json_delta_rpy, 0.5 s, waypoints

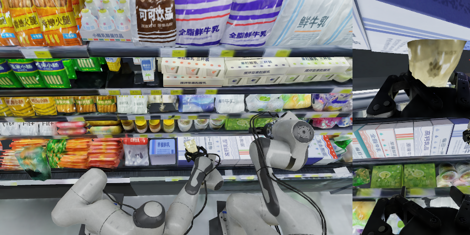R 350 -425 605, 48 -1 -88, -3 100 -2, 87. L 399 -110 225, 79 43 -43, -48 88 0, 68. Camera -134 -28 1462, 52 2 -85, 7 -100 2

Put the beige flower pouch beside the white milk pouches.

{"left": {"position": {"x": -20.1, "y": 96.4, "z": 196.7}, "rotation": {"roll": 0.6, "pitch": -0.1, "yaw": -11.1}, "grip": 0.31}}
